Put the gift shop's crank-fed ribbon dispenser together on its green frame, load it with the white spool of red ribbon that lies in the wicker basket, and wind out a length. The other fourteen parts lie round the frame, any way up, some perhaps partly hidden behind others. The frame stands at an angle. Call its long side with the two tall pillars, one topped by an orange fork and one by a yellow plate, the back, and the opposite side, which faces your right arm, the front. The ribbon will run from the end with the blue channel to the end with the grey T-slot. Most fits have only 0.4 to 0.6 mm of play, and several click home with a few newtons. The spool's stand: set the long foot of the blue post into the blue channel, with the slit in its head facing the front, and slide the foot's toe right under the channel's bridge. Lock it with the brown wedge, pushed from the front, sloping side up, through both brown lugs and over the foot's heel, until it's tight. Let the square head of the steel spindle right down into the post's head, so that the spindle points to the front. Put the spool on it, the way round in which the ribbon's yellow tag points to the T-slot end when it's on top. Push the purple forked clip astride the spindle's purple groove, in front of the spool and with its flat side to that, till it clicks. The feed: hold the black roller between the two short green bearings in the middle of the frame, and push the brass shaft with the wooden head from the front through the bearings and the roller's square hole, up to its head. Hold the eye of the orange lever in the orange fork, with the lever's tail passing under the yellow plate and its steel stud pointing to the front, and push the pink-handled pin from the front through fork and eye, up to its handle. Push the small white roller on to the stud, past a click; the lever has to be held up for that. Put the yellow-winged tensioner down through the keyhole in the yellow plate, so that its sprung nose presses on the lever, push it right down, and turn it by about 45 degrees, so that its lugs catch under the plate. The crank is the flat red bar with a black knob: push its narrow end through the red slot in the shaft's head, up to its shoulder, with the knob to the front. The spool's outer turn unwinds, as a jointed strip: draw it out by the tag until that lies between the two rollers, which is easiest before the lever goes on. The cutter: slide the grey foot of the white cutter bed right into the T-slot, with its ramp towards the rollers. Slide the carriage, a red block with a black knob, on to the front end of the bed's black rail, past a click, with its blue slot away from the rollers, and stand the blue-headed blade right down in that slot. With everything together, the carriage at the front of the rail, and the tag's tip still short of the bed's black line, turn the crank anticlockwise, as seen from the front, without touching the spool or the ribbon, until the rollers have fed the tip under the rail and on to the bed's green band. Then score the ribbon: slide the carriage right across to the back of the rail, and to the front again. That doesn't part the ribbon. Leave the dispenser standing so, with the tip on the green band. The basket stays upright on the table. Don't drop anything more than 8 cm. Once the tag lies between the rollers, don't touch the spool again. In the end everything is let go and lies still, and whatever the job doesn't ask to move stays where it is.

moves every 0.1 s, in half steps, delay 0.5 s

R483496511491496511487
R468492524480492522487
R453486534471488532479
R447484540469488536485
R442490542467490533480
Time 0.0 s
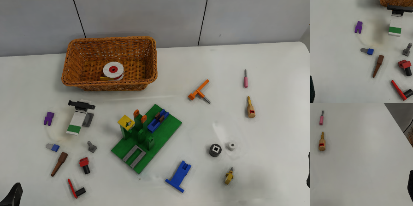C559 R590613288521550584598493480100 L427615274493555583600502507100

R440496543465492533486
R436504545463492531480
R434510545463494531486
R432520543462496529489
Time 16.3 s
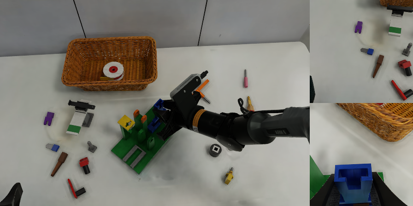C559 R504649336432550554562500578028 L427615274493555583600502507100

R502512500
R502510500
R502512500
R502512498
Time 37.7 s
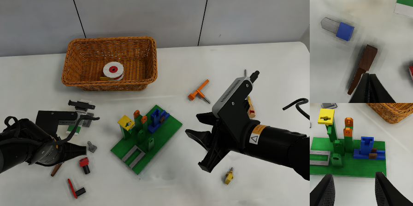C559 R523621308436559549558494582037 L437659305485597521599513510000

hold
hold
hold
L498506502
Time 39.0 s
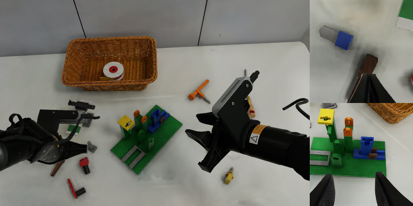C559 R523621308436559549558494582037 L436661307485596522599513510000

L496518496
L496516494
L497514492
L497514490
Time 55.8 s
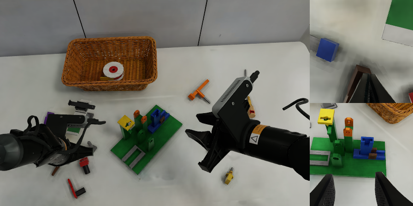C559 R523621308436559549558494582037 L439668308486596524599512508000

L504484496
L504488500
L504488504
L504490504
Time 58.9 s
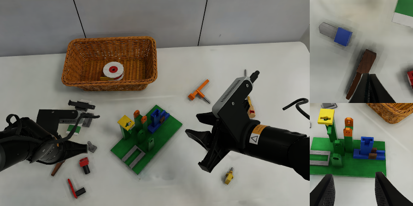C559 R523621308436559549558494582037 L437660306486597522599512510000

L498516506
L498514506
L498514506
L498514506
L498514506
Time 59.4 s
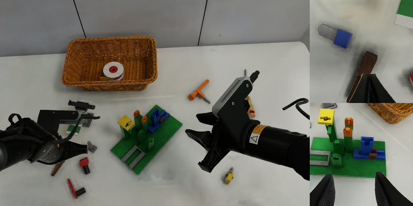C559 R523621308436559549558494582037 L437661307486597522599512509000

L498514504
L498514504
L498514502
L500512502
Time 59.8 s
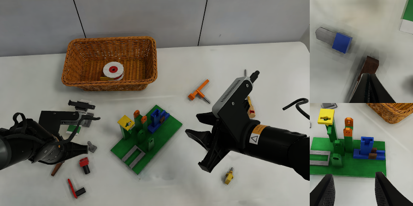C559 R523621308436559549558494582037 L436664307486597522599512509000

L500512500
L500512500
L500508500
hold
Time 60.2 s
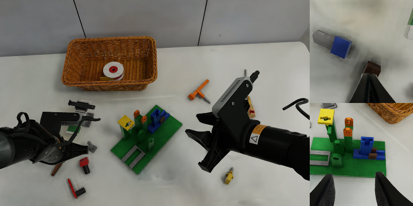C559 R523621308436559549558494582037 L436666308486597522599512509000

L500500500500500500500
hold
hold
hold
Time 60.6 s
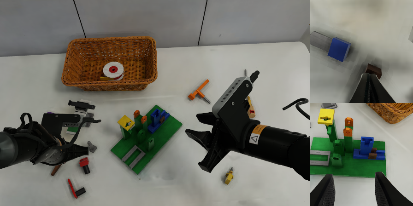C559 R523621308436559549558494582037 L436668308486597522599512509000

L500502500
L500504498
L508504499
L516504497
L518504497
L520504496
L514504495
L508504497
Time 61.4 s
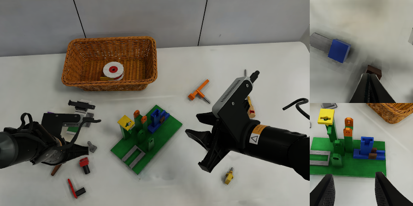C559 R523621308436559549558494582037 L436668309486596523599512509000

L502498498
L498494498
L496480496
L496466494
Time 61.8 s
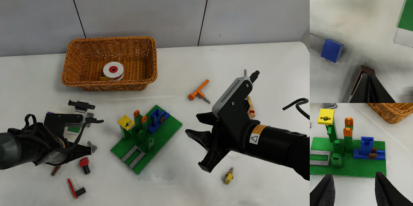C559 R523621308436559549558494582037 L438668308486596523599512509000

L501440490
L507420487
L509438491
L507464493
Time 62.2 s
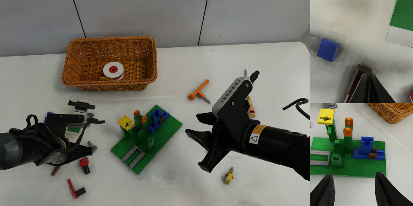C559 R523621308436559549558494582037 L438668308486596523599512508000

L504484496
L504488502
L504488504
L504488504
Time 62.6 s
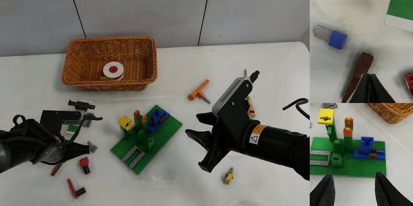C559 R523621308436559549558494582037 L438660306486596523599513509000

L504492502
L502494500
hold
hold
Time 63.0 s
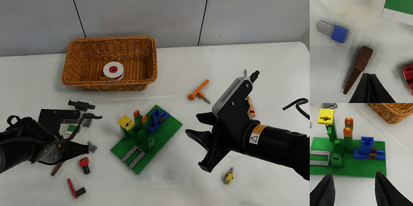C559 R523621308436559549558494582037 L438658306486596522599513509000

hold
hold
L498506502
L494510504
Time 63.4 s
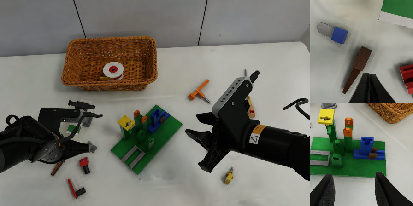C559 R523621308436559549558494582037 L439657306486596523599512509000

L490514503
L488518503500498500500
L488520501
L492518499
L494514498
L494512498
L496510498
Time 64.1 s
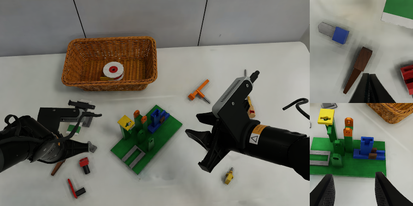C559 R523621308436559549558494582037 L438657306486596523599512510000

L496510498
L496510498
L496508498
L498506498
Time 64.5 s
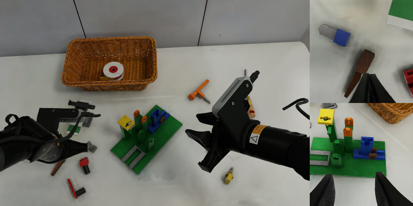C559 R523621308436559549558494582037 L438658307486596523599512510000

hold
hold
hold
hold
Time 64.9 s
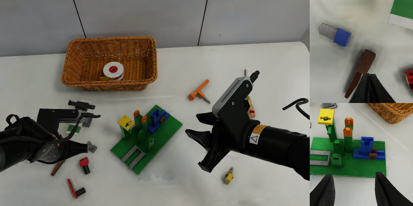C559 R523621308436559549558494582037 L437659306486596522599512510000

L498506502
L498510504
L498510504
L498512504
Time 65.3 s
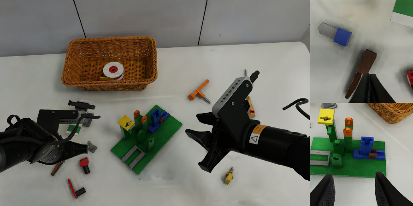C559 R523621308436559549558494582037 L437660306486596522599512510000

L498514506
L498512504
L498512504
L496514506
L498512504
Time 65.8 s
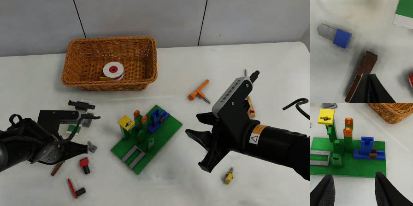C559 R523621308436559549558494582037 L437661307486596522599512510000

L498512504
L498512506
L498510504
L498508502
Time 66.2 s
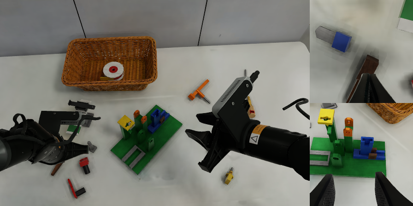C559 R523621308436559549558494582037 L437664307486596522599512510000

L500508502
L500510500
L500510500
L500510500
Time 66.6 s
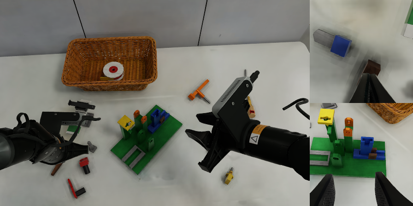C559 R523621308436559549558494582037 L436666308486596522599512510000

L500510500
L500508500
hold
L500500500
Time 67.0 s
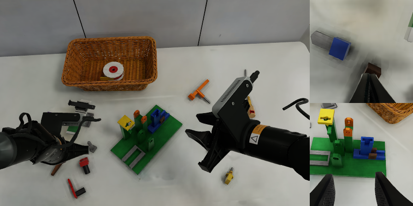C559 R523621308436559549558494582037 L436667308486596522599512510000

hold
hold
hold
L500502500
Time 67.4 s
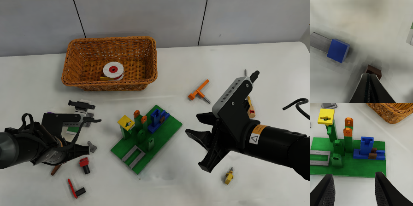C559 R523621308436559549558494582037 L436668309486596523599512510000

L500504500
L508504495
L515504491
L517504491
L519504489
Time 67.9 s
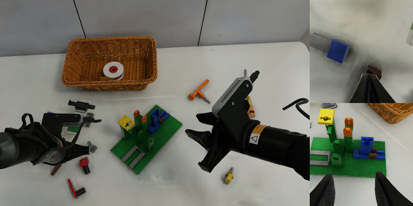C559 R523621308436559549558494582037 L436668309486596523599512510000

L513504491
L507504493
L498498494
L496494494
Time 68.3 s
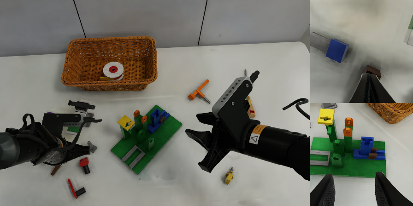C559 R523621308436559549558494582037 L437668308486596523599512511000

L494480494
L493466493
L499440488
L505422484
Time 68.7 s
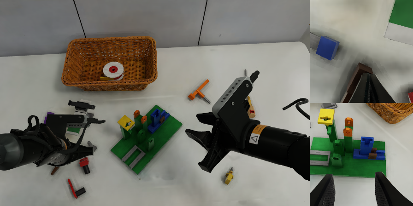C559 R523621308436559549558494582037 L439668308486596523599512511000

L507440489
L507466493
L504486498
L504488502
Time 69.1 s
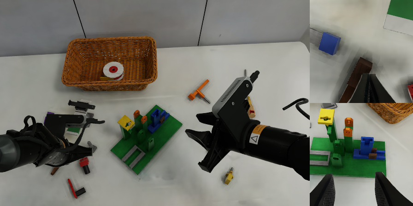C559 R523621308436559549558494582037 L438666307486596522599512509000

L504488504
L502490504
L502492502
L502496502
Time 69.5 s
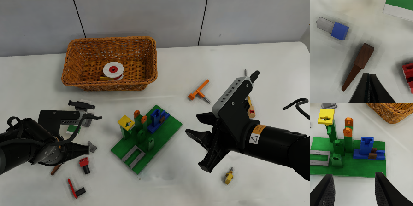C559 R523621308436559549558494582037 L439659305485597522599513510000

hold
hold
hold
hold
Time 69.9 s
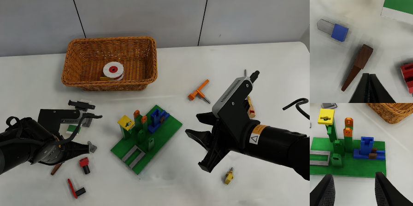C559 R523621308436559549558494582037 L439658305486596522599512510000

L496504502
L494508504
L490514505
L488518505
L490518505
L494516504
L494512500
L496512498
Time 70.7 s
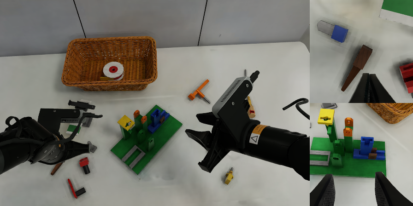C559 R523621308436559549558494582037 L439657306486596523599512510000

L496510498
L496510498
L496508498
L498506500
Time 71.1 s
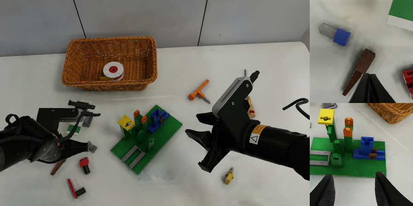C559 R523621308436559549558494582037 L438658307486596523599512511000

L500502500
hold
hold
hold
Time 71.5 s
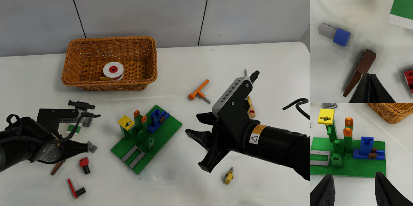C559 R523621308436559549558494582037 L438659306486596522599512511000

L498506502
L498512504
L498512504
L498512504
L498512504
L498512504
L498512504
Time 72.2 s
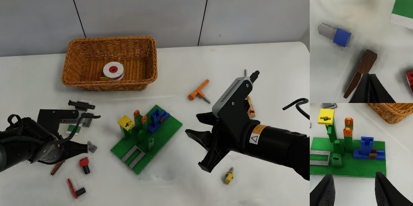C559 R523621308436559549558494582037 L437660307486596522599512510000

L498514506
L498512504
L498514506
L498514504
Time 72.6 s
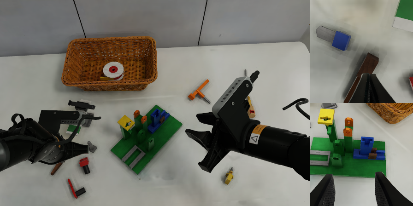C559 R523621308436559549558494582037 L437662307486596522599513509000

L498512504
L500510502
L500510502
L500510500
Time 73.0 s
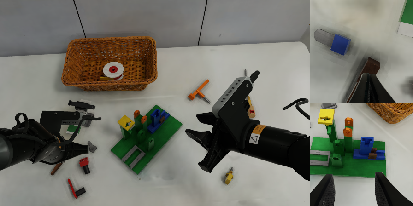C559 R523621308436559549558494582037 L437664308486596522599513509000

L500510500
L500510500
L500510500
L500508500
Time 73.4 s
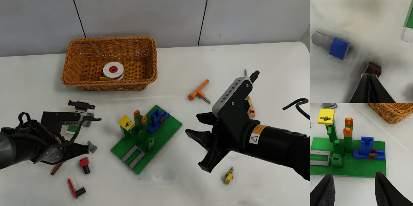C559 R523621308436559549558494582037 L436666308486596522599513509000

L500504500
hold
L498504498
L498504498
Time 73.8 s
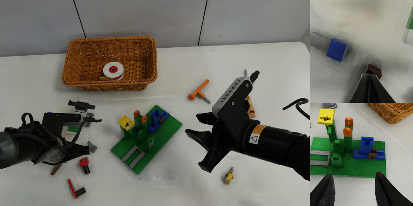C559 R523621308436559549558494582037 L436668308486596522599513509000

L500502498
L500500500500500500500
hold
hold
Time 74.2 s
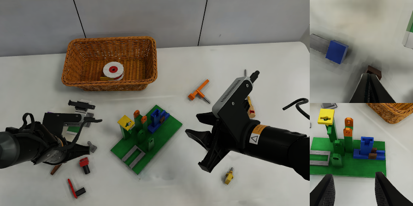C559 R523621308436559549558494582037 L436668309486596523599512509000

hold
L500502500
L500504498
L508504495
L517504491
L517504489
L519504487
L513504489
L507504491
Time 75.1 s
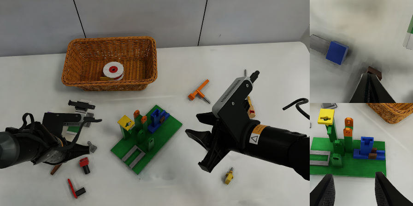C559 R523621308436559549558494582037 L436668309486596523599512510000

L500498494
L496494494
L495480492
L493466491498498500500
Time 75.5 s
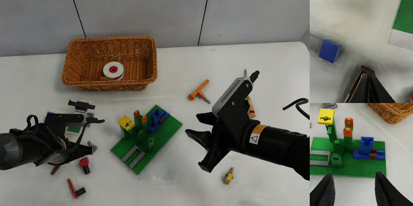C559 R523621308436559549558494582037 L438668309486596524599512510000

L499440486
L507420483
L507436489
L506462494
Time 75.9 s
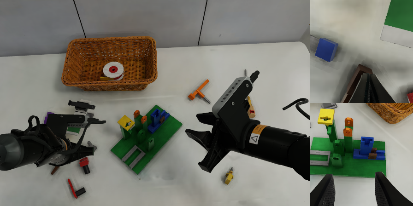C559 R523621308436559549558494582037 L439668308486596524599512509000

L504484498
L506488504
L506486506
L506486506
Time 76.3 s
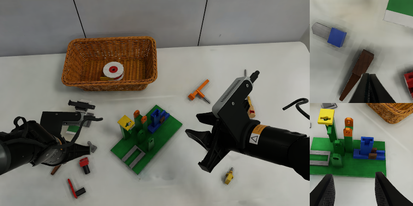C559 R523621308436559549558494582037 L439660306486596523599512510000

L504490504
L502494500
hold
hold
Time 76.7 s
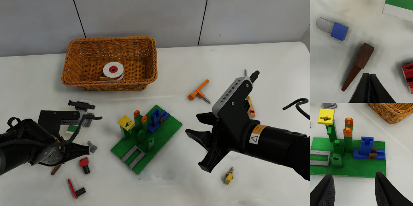C559 R523621308436559549558494582037 L439659305485596522599512510000

hold
hold
L498504504
L494510506
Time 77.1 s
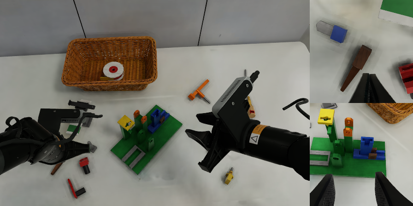C559 R523621308436559549558494582037 L439657306486596523599512510000

L490514505
L487516507
L489518507
L492516503
L496512502
L496510500
L496510498
